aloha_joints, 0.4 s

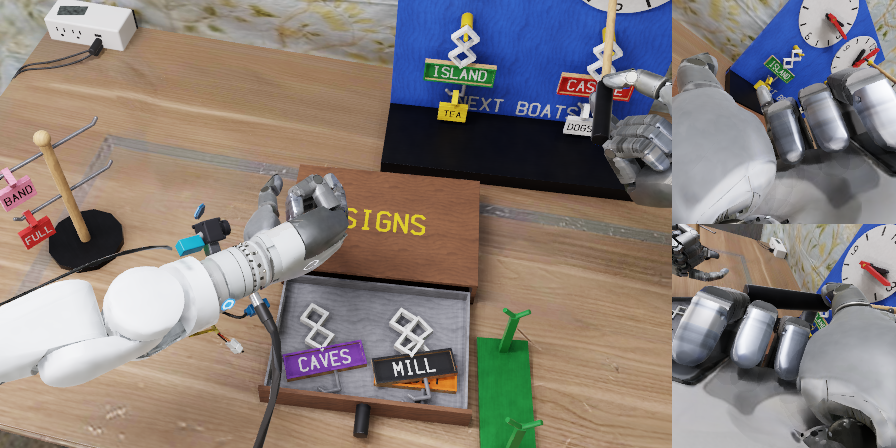R joints 0 -63 -50 -88 162 -39 -48, 666 -167 335, 56 81 14, 10 -23 97, 11, tips -38 -150 230, -39 -172 232, -15 -140 134, 6 -140 130, 26 -146 123. L joints 18 64 72 -111 139 5 -8, 622 145 169, 97 25 0, 25 -97 0, 50, tips -46 141 226, -46 203 228, -16 156 126, 5 157 121, 24 162 112. Camera 36 -18 883, 59 12 -80, 20 -98 0
[0.317, 1.115, 1.256, -1.937, 2.418, 0.084, -0.145, 0.53, -0.046, 0.141, 0.226, -0.046, 0.203, 0.228, -0.016, 0.156, 0.126, 0.005, 0.157, 0.121, 0.024, 0.162, 0.112, 0.006, -1.093, -0.877, -1.542, 2.822, -0.682, -0.840, 0.12, -0.038, -0.150, 0.230, -0.039, -0.172, 0.232, -0.015, -0.140, 0.134, 0.006, -0.140, 0.130, 0.026, -0.146, 0.123]

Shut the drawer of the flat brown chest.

[0.317, 1.115, 1.256, -1.937, 2.418, 0.084, -0.145, 0.55, -0.046, 0.142, 0.226, -0.046, 0.202, 0.227, -0.016, 0.156, 0.126, 0.005, 0.157, 0.121, 0.024, 0.162, 0.112, 0.046, -1.030, -0.894, -1.441, 2.800, -0.725, -0.847, 0.00, -0.039, -0.149, 0.230, -0.039, -0.171, 0.232, -0.015, -0.140, 0.134, 0.006, -0.140, 0.130, 0.026, -0.146, 0.123]
